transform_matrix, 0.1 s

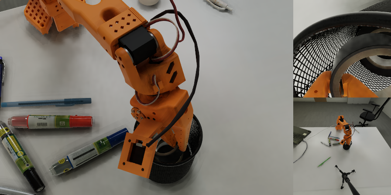R 305 116 89, 45 18 -87, -60 -67 -45, 5. Camera 477 33 581, -44 12 -89, 27 96 0
matrix: 0.664 -0.596 0.451 0.305 -0.722 -0.668 0.181 0.116 0.193 -0.445 -0.874 0.089; gripper: 0.005

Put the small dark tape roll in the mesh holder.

matrix: 0.666 -0.610 0.430 0.309 -0.723 -0.669 0.171 0.113 0.184 -0.425 -0.886 0.073; gripper: 0.000
